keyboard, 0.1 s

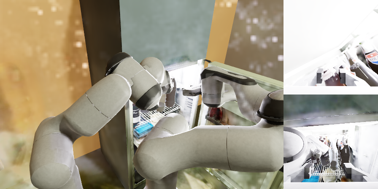R 265 468 948, -61 28 74, 79 8 61, 59. L 25 480 1138, -12 -25 96, 82 52 23, 31. Camera 745, 0 47 88, 100 0 0

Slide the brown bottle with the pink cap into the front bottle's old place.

L> d2 r4 s2 l1 x31
